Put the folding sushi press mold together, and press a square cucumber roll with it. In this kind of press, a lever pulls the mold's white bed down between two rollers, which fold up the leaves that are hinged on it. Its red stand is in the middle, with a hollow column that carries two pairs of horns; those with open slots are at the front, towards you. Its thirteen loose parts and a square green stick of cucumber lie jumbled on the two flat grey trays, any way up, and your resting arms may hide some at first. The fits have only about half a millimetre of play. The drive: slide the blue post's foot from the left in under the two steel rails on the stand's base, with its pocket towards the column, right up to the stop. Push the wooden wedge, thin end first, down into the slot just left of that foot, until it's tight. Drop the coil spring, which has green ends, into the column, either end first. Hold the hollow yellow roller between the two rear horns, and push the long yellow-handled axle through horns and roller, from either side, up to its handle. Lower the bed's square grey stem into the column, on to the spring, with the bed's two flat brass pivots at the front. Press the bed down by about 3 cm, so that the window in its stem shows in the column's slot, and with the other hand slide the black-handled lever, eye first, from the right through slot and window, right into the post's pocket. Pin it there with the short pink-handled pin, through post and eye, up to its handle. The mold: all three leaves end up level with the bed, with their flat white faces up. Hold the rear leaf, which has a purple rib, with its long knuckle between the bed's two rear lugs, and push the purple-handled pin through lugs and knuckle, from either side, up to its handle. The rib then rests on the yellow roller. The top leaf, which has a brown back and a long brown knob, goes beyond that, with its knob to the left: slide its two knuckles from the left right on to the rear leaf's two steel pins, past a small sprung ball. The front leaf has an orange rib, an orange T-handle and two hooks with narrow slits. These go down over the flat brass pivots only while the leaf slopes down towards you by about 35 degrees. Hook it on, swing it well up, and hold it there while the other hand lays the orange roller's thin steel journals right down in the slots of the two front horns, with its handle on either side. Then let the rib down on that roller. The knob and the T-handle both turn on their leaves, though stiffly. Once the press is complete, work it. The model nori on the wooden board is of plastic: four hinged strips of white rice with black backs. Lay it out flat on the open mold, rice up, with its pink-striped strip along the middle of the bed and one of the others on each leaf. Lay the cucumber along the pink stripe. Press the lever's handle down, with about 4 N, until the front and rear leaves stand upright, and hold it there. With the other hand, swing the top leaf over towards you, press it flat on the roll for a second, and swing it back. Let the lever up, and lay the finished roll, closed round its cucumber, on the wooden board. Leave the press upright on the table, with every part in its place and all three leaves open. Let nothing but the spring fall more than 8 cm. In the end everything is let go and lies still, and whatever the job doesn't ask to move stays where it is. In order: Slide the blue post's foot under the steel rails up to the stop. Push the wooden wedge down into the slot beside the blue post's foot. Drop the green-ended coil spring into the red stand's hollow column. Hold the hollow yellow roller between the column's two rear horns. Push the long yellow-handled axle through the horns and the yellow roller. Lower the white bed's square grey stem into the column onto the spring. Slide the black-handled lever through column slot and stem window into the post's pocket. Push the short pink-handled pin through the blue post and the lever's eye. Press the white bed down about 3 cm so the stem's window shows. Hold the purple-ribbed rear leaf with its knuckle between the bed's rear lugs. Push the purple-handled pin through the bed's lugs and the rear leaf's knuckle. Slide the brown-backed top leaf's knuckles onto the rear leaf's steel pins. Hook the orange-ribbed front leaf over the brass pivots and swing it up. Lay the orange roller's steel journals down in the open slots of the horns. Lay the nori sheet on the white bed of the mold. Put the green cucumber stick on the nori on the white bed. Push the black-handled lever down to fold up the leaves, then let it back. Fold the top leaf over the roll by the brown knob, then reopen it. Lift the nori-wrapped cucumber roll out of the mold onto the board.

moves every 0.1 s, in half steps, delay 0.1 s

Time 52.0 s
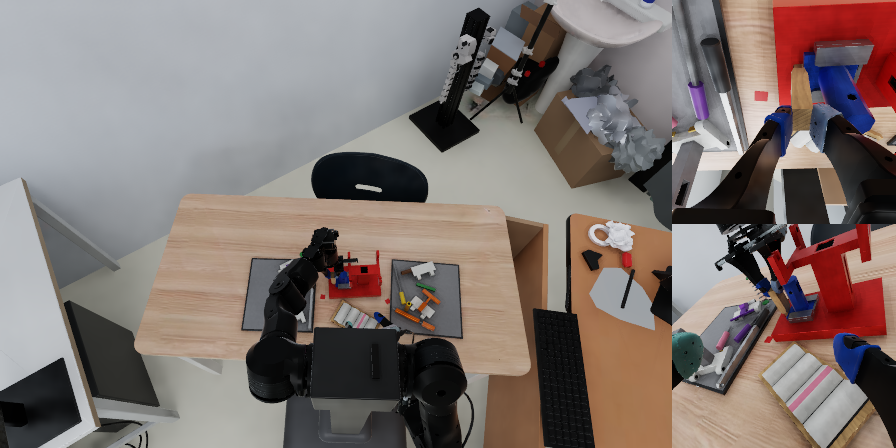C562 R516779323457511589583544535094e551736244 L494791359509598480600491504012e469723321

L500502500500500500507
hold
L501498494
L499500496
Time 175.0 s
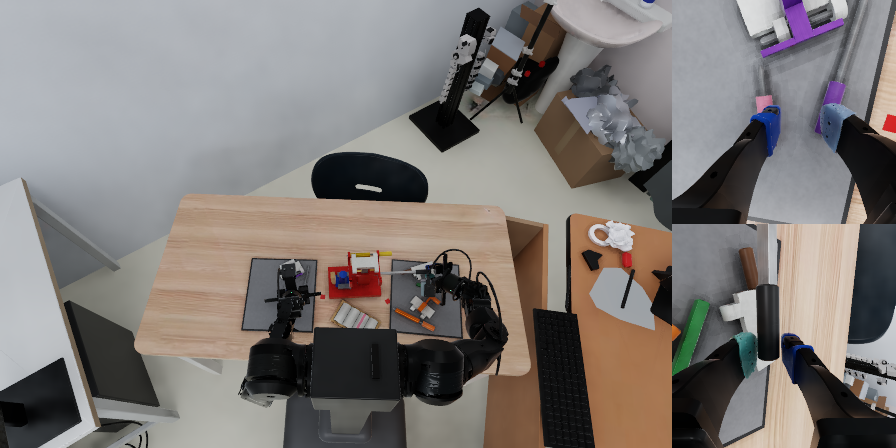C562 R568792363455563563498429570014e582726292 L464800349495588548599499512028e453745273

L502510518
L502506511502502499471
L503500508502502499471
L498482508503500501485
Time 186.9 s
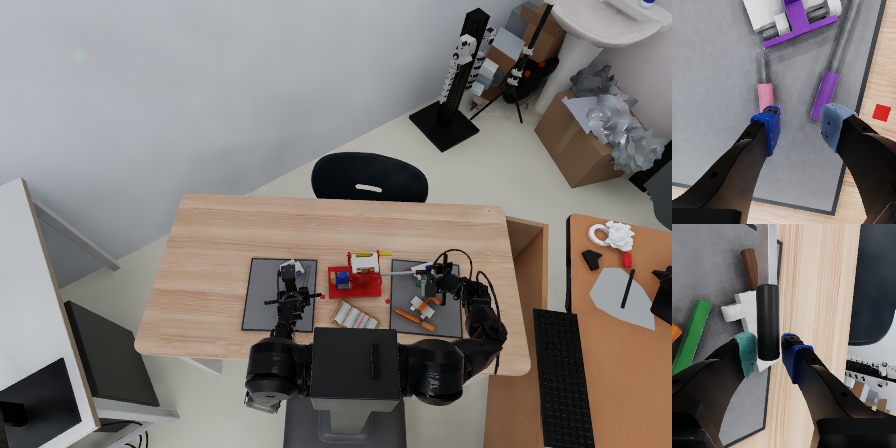C562 R568792363453563562498429570014e581726293 L465795347495587549599499512028e456745269

L486522512500496500500
L487528506
L494520519503498501500
L500512522
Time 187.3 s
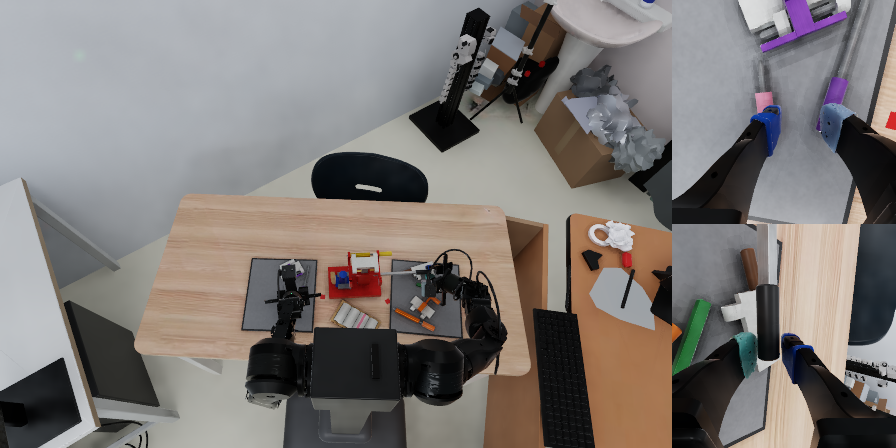C562 R568792363454563562498429570014e581726293 L464800349495587548599499512028e456746272

L501510516
L501504512502500499472
L501498509502500499472
L497480507501500502485
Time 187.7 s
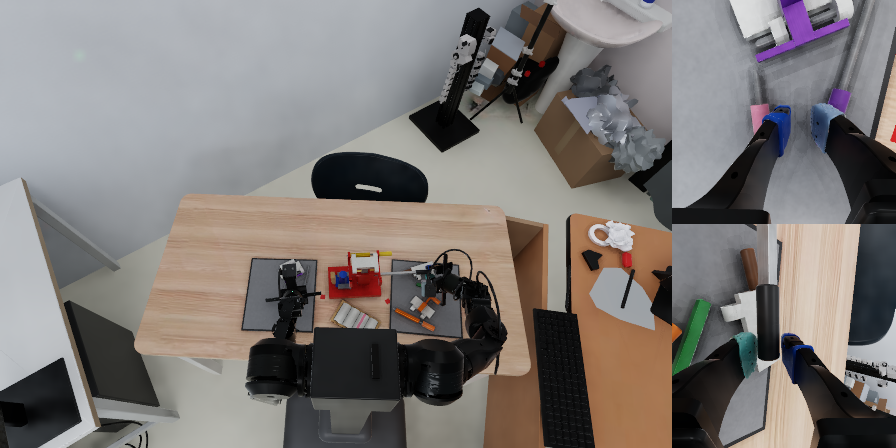C562 R568792363454563562498429570014e581726293 L464802351495587549599499512007e457746273

L496466505
L496444508
L497434507
L498456504
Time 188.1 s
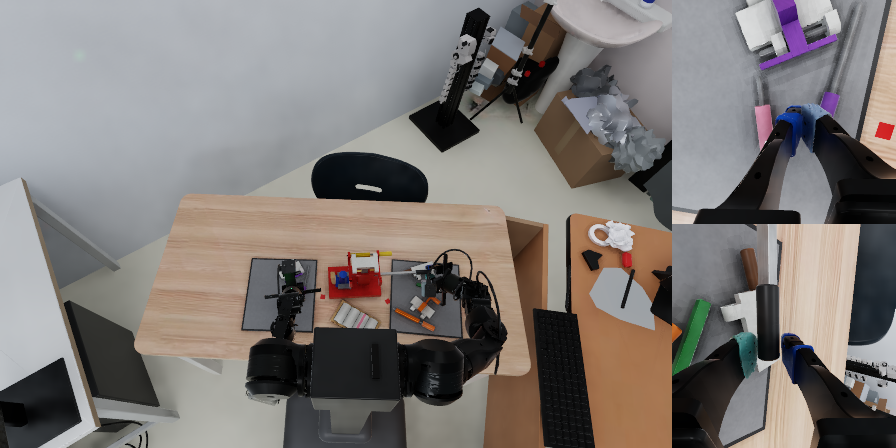C562 R568792363454563562498429570014e581726293 L464795351495587549599499512000e456746273

L498482504
L497496499
L497498499
L497498499
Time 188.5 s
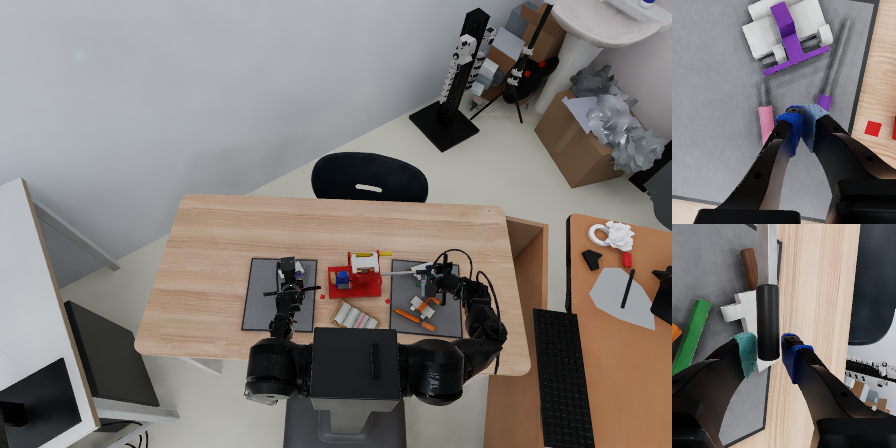C562 R568792363454563562498429570014e581726293 L464792352495587550599499512000e455745273

L498496501
L498498501
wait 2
L509492492500504500529
L518488483500508500529
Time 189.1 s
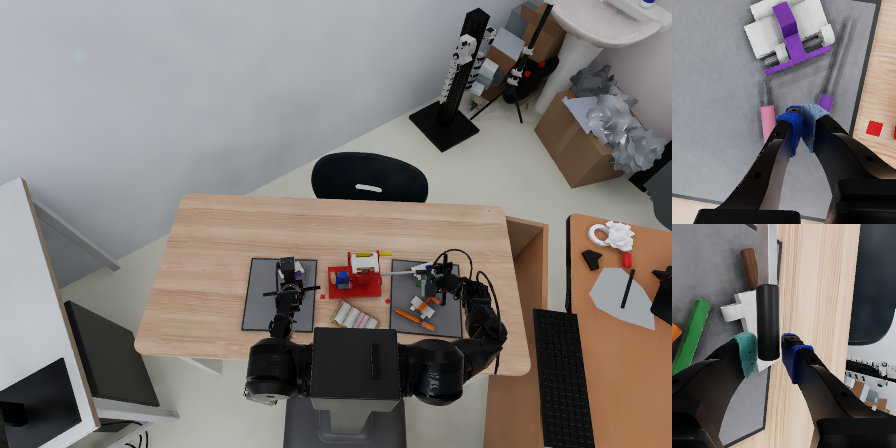C562 R568792363454563562498429570014e581726293 L464791352495587550599499512004e455745273

L518490480500508500520
L509504484500502500500
L499512491
L497516492499498498500
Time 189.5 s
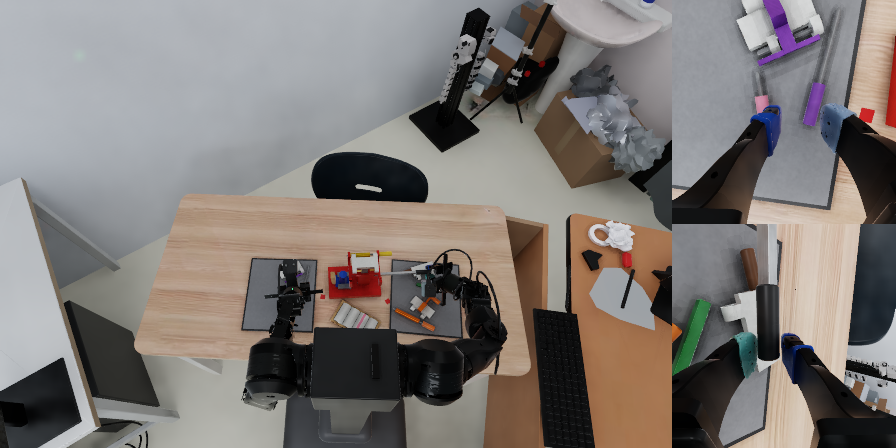C562 R568792363454563562498429570014e581726293 L465790349496586550600499509028e454745270

L496518491
L496518491499496498500
L496518491
L499514491
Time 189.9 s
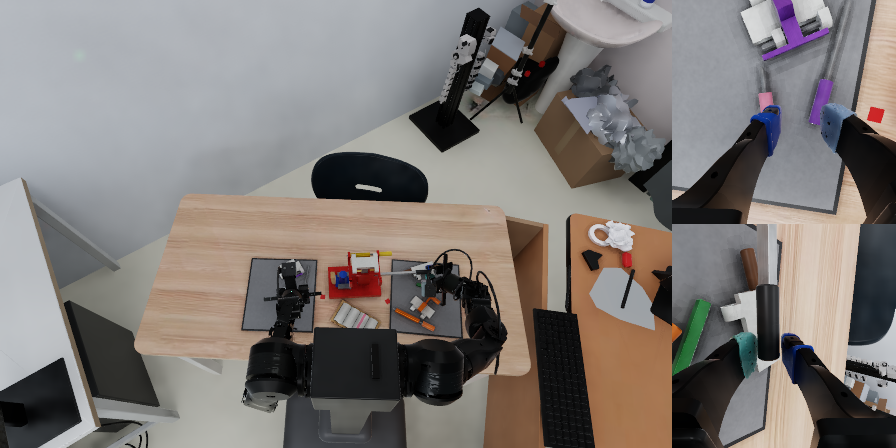C562 R568792363454563562498429570014e581726293 L464792348495586551599500510028e454745269

L499510496
L501506497
L502504499
hold
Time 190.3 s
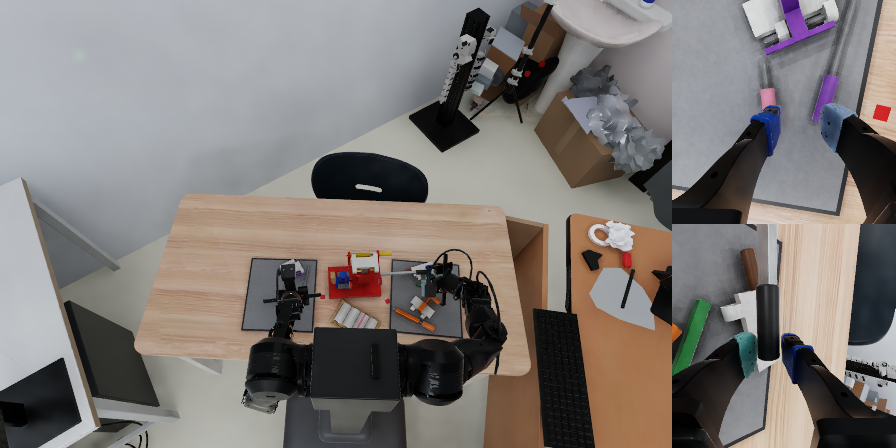C562 R568792363454563562498429570014e581726293 L464794347495586550599500511028e454745269

hold
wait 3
L510502510499504498500
L519504524500510500500
L505516518500502500500
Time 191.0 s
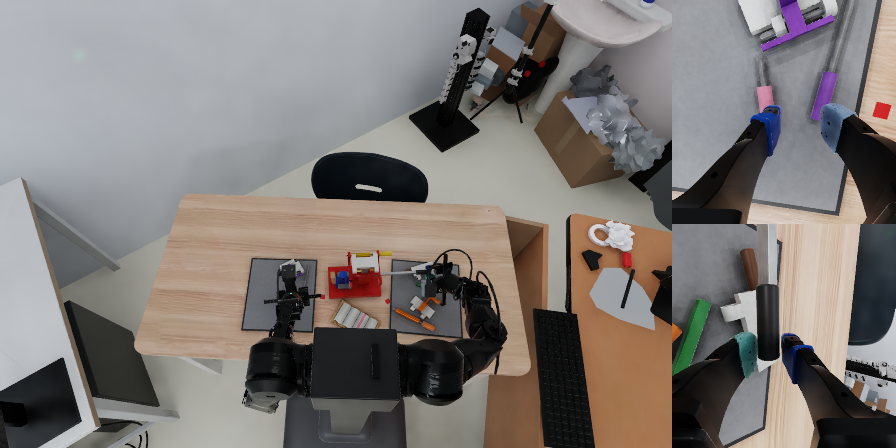C562 R568792363454563562498429570014e581726293 L465795348496587549600499509028e455745269

L489526505500494500500
L488530503
L493522515
L501514519
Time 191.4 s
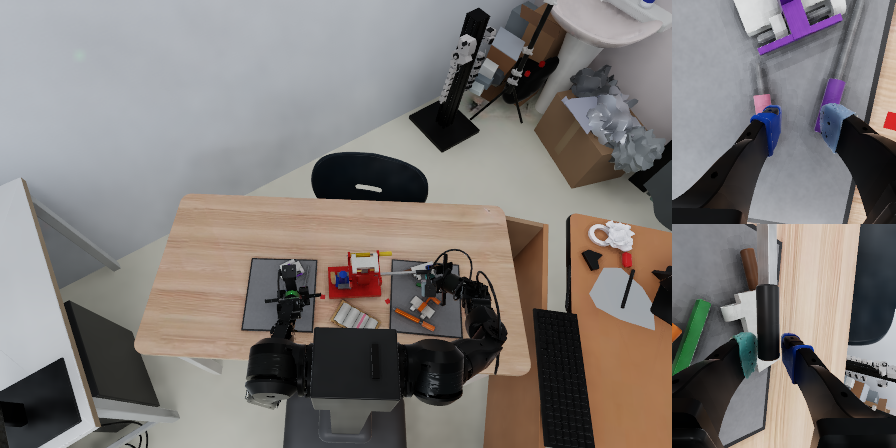C562 R568792363454563562498429570014e581726293 L464800349496587549599499511028e456745271

L501510516
L503508508502502499472
L501502504502502499472
L501498504500500500485
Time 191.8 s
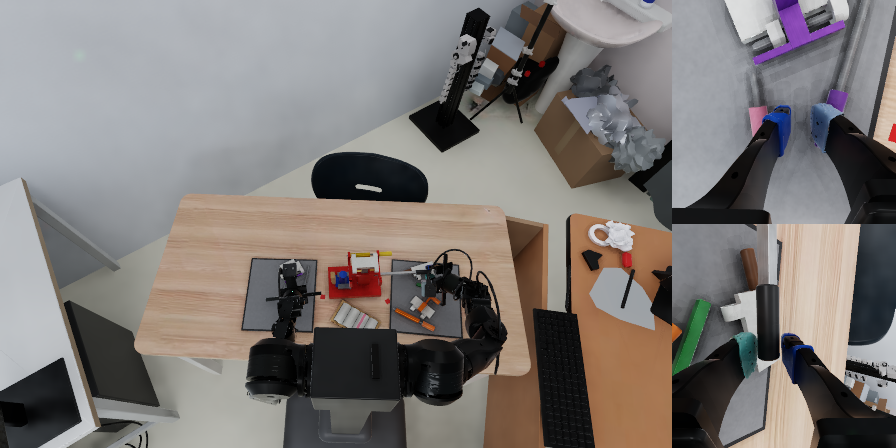C562 R568792363454563562498429570014e581726293 L464802351496587549599498510007e457746274

L499498503
L498496504
L499496503
L497482502
L494470502502500503500
L492448503
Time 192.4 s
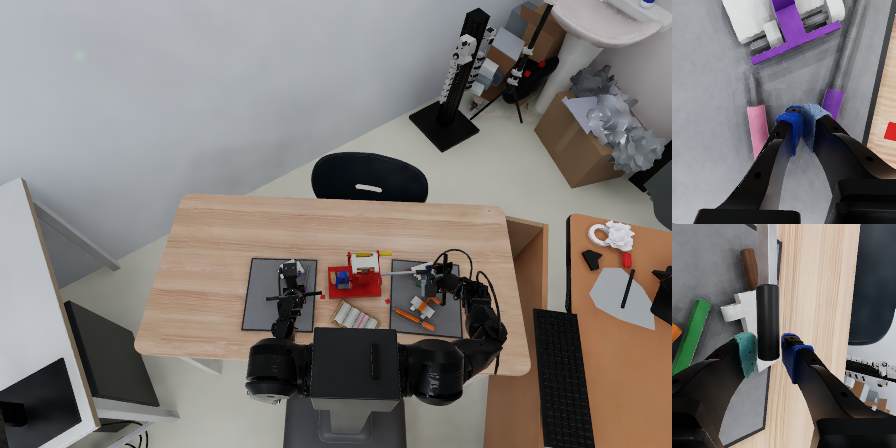C562 R568792363454563562498429570014e581726293 L464800351497587549599498510000e456746274

L496438501
L496460498
L498486497
L497502492
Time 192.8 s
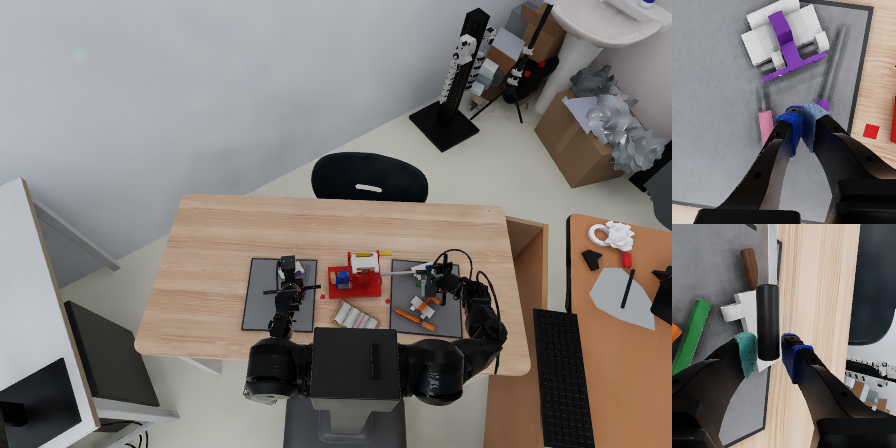C562 R568792363454563562498429570014e581726293 L464791353496586551599498510000e454745273

L497502495
L498502497
L498502497
L498502497
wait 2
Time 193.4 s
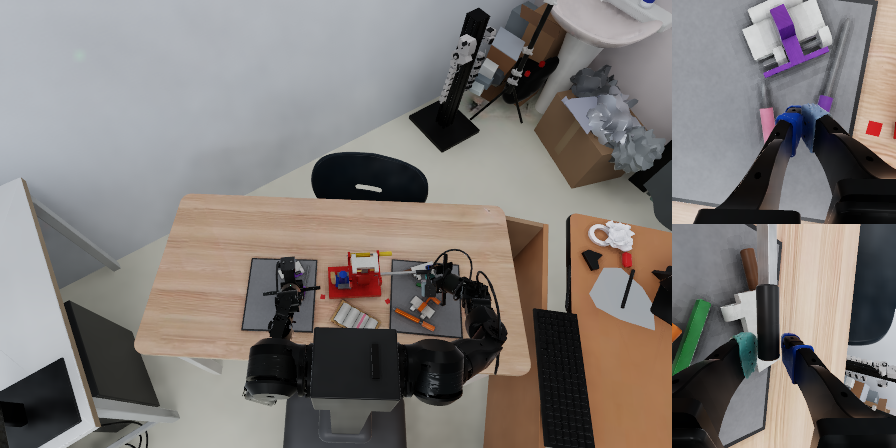C562 R568792363454563562498429570014e581726293 L464791352496586550599499510000e454745273

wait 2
L510494490500502500529
L519488482499502498529
L524490481501504497520
L512502489502502499500
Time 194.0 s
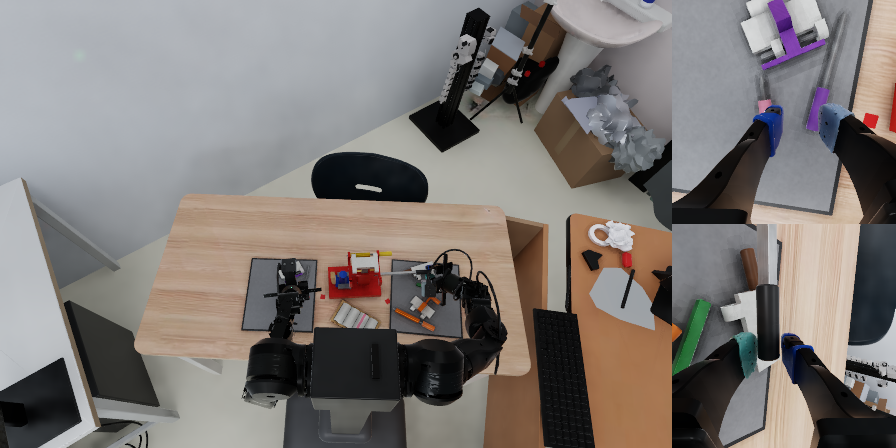C562 R568792363454563562498429570014e581726293 L465790350496586550600499510027e454745271

L502512492500498500500
L497514492499496498500
L496516491
L495516493497496499500
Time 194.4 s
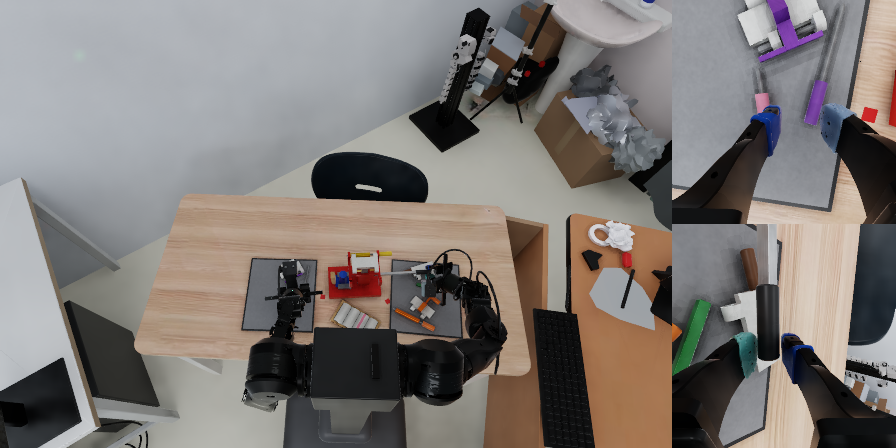C562 R568792363454563562498429570014e581726293 L465791348496586551599499510028e454745270

L495516493
L497514495499496498500
L498510497
L503506498
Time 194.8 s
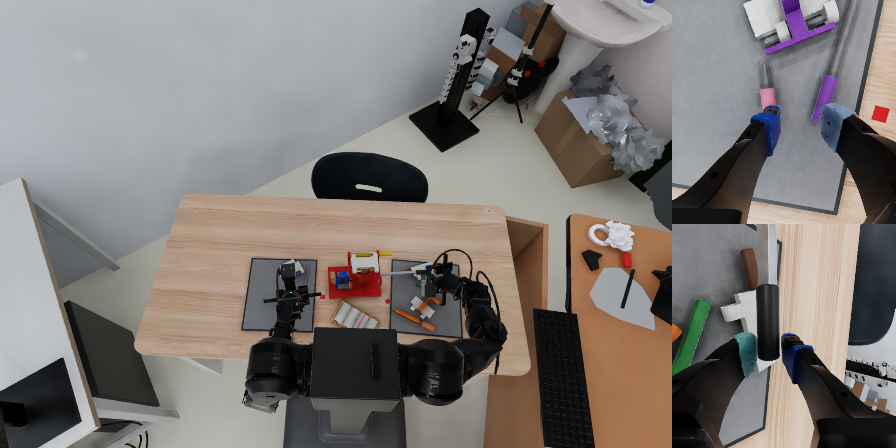C562 R568792363454563562498429570014e581726293 L464793347494587550599499512028e455745269

L504502499
hold
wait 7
L509502513500508500500
L520504523500514500500
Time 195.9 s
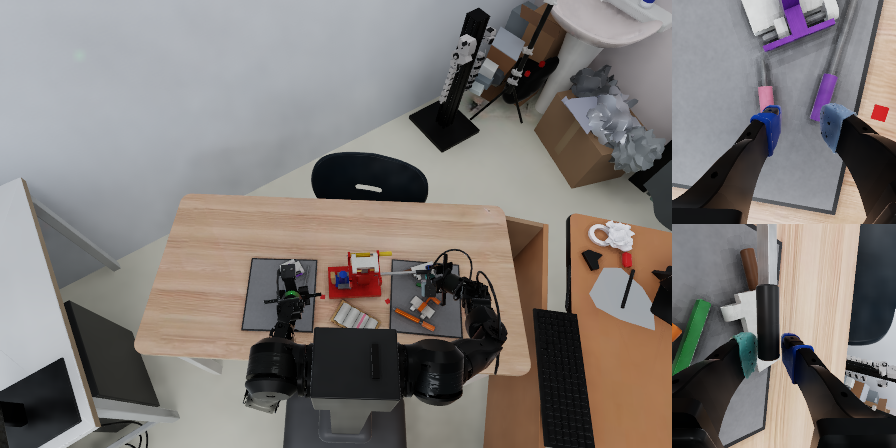C562 R568792363454563562498429570014e581726293 L464794347495587549599499512028e455745269

L505514518503508501500
L485526506503498501500
L485530503
L495524513
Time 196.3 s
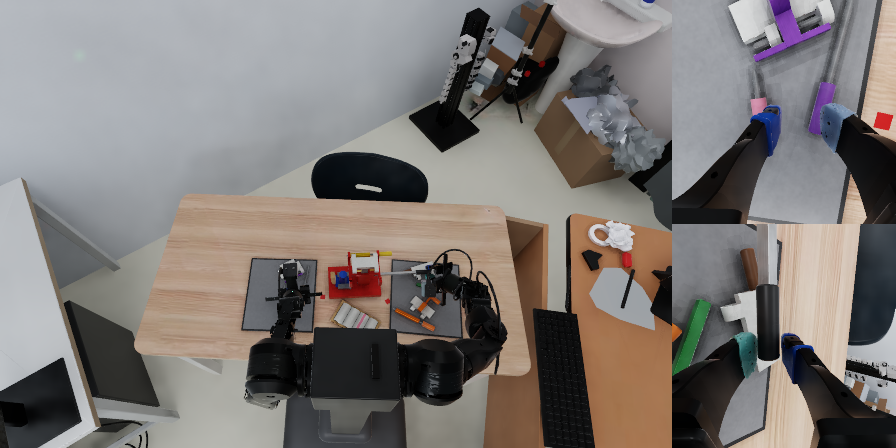C562 R568792363454563562498429570014e581726293 L464798349496587550600499509028e455745271

L501516516
L501510516
L501506509502500499472
L502500506502502499472
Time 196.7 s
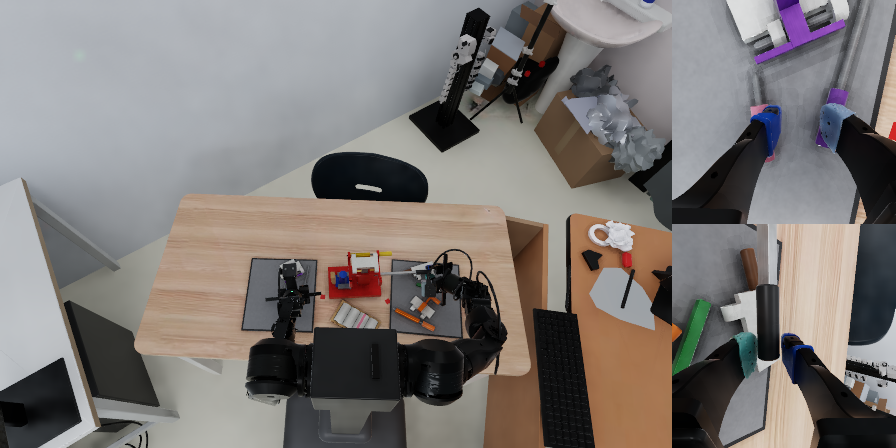C562 R568792363454563562498429570014e581726293 L464802351496587549599499510021e456746273

L497484502501500502485
L491470501
L493448505
L492436503
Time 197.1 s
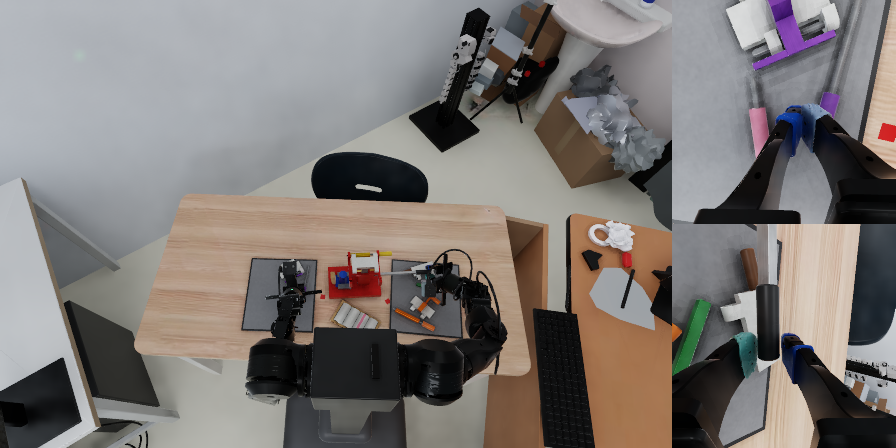C562 R568792363454563562498429570014e581726293 L464798352497587549599498510000e456746274

L497456502
L497482502
L496498498
L496500498
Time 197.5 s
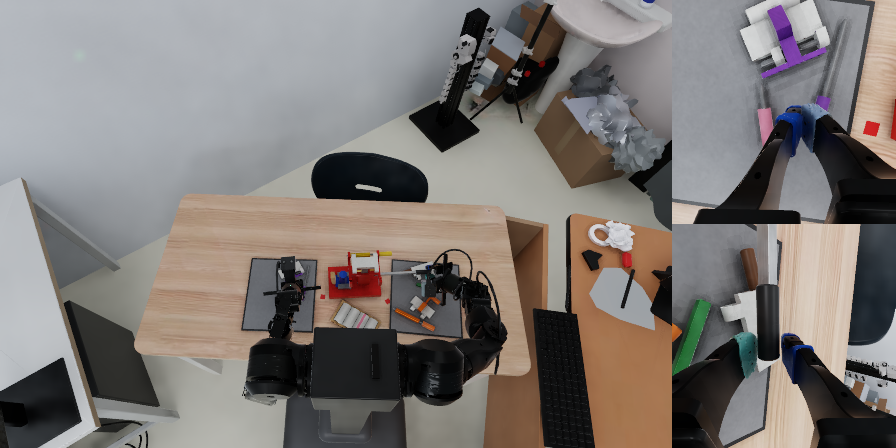C562 R568792363454563562498429570014e581726293 L464791352497586550599498510000e454745273

L496500498
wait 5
L509494489500502500529
L516490482500506500529
L519490482500506500520
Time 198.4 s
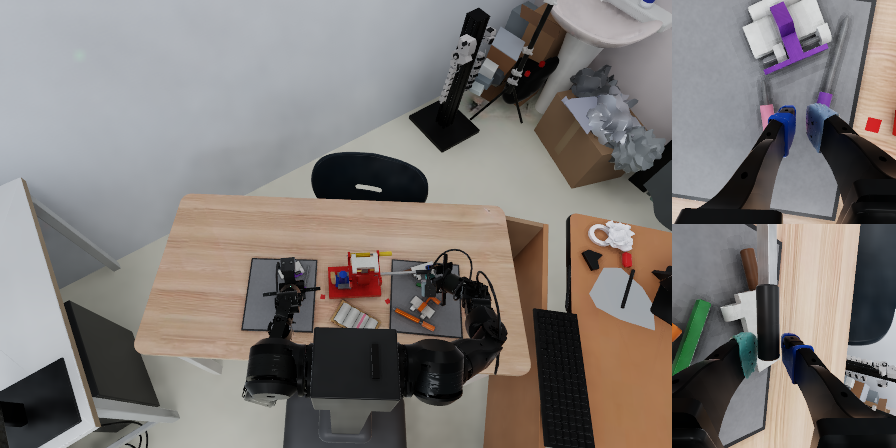C562 R568792363454563562498429570014e581726293 L464791351496586550600499509017e454745272

L509502489500502500500
L500512493500498500500
L497516492499496498500
L496516491
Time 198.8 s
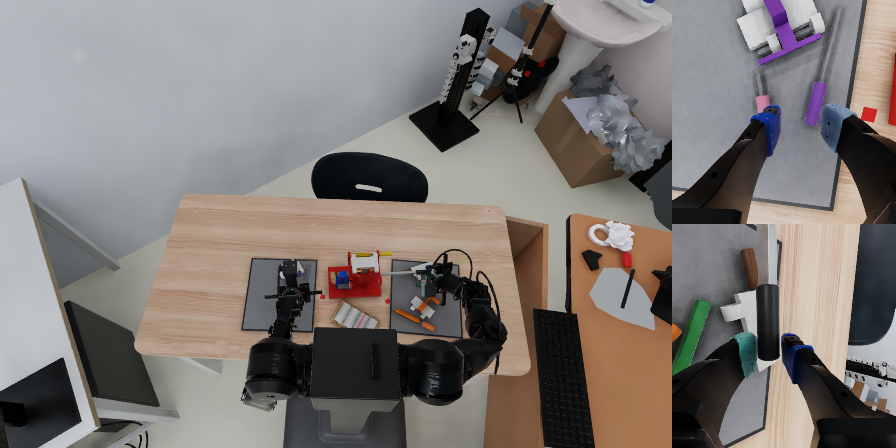C562 R568792363454563562498429570014e581726293 L465791349496586551600499508028e454745270

L495516493499496498500
L495516493499494498500
L500514493
L502508496
